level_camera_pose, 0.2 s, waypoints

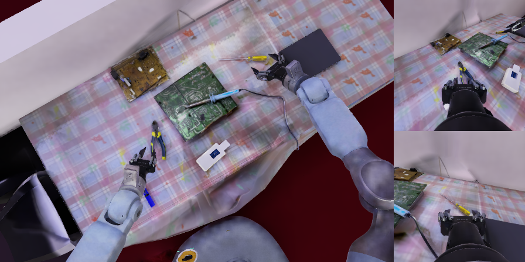R 267 1047 417, -40 67 62, 78 -10 62, 85. L -170 1036 58, 11 79 61, 98 0 -18, 34. Camera 1089, 1 99 13, 100 -1 0
R567762354460567562578490562085 L457759265511579561598500482034

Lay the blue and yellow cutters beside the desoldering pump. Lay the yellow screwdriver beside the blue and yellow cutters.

R568764357461568562578489561085 L458762268511579561599500483034
